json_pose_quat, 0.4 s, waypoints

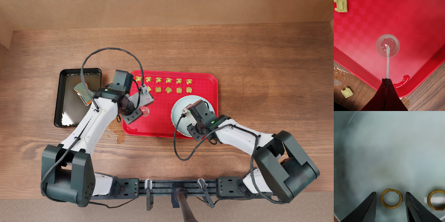R 236 -78 24, 25 19 -95, 62 -79 0, 35. L 284 161 102, 14 -15 -98, -83 -56 -3, 2. Camera 15 30 928, 31 1 -95, -2 -100 -1
{"right": {"position": [0.236, -0.078, 0.024], "rotation": [0.051, -0.933, -0.322, -0.152], "gripper": 0.035}, "left": {"position": [0.284, 0.161, 0.102], "rotation": [0.034, 0.877, -0.468, 0.100], "gripper": 0.002}}

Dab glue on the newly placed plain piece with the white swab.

{"right": {"rotation": [0.052, -0.933, -0.323, -0.152]}, "left": {"position": [0.290, 0.159, 0.066], "rotation": [0.045, 0.880, -0.467, 0.067], "gripper": 0.000}}
